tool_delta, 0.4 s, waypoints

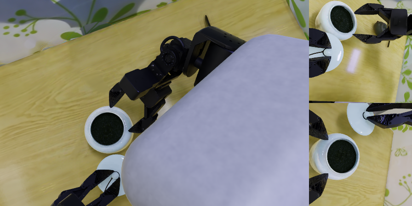R -86 780 88, -56 70 -44, -62 0 79, 72. L -96 733 -56, 52 70 48, 67 1 -74, 15. Camera 879, 0 99 16, 100 0 0

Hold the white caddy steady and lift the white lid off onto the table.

R499500500500500500499 L441519542500500499485
